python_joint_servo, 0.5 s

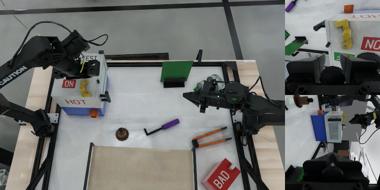R joints -15 41 17 14 -1 91, 83 -164 222, 26 95 -17, 6 16 98, 0. L joints 30 78 93 -84 -2 -56, 135 226 292, 20 -30 -93, 10 95 -28, 28. Camera -304 9 1034, 43 0 -90, -1 -100 -1
right.servo_j([-0.268, 0.714, 0.297, 0.243, -0.015, 1.582])
right.gripper.move(0.000)
left.servo_j([0.529, 1.358, 1.615, -1.465, -0.031, -0.974])
left.gripper.move(0.028)

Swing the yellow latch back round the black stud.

left.servo_j([0.491, 1.186, 1.457, -1.449, 0.013, -1.235])
